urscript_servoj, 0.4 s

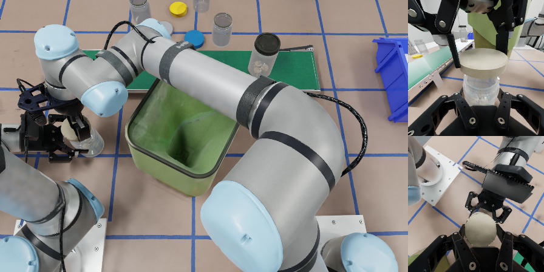R joints 139 -53 72 -112 -76 -76, 345 315 144, -14 20 -97, 83 56 0, 76. L joints -38 -98 -141 -84 47 154, 347 312 61, 16 -88 -45, -98 -18 0, 76. Camera 0 -5 926, 38 -3 -93, -2 -100 3
servoj([2.4274, -0.9298, 1.2543, -1.9509, -1.3318, -1.3210]) # right
rq_move(35) # right
servoj([-0.6589, -1.7142, -2.4560, -1.4649, 0.8184, 2.6890]) # left
rq_move(35) # left

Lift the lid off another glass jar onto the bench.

servoj([2.3580, -0.8580, 1.1157, -1.9486, -1.3780, -1.0655]) # right
rq_move(151) # right
rq_move(153) # left
